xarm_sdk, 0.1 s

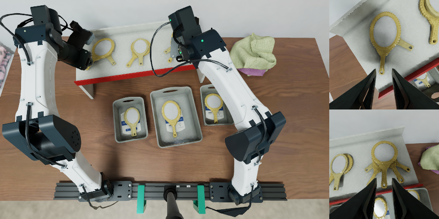R 499 -39 246, 63 0 -77, -3 -100 -3, 33. L 460 322 216, 39 -11 -91, -40 -91 -6, 35. Camera 65 34 792, 34 -1 -94, 1 -100 1
right.set_servo_cartesian([499.0, -39.3, 246.3, -177.7, -39.3, -3.4])
right.set_gripper_position(309)
left.set_servo_cartesian([460.0, 321.5, 215.8, -176.1, -23.9, -25.2])
left.set_gripper_position(321)

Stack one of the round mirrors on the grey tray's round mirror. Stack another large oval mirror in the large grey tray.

right.set_servo_cartesian([514.7, -36.2, 241.4, -178.3, -38.5, -1.5])
right.set_gripper_position(298)
left.set_servo_cartesian([476.5, 322.2, 210.8, -177.4, -25.3, -29.3])
left.set_gripper_position(318)
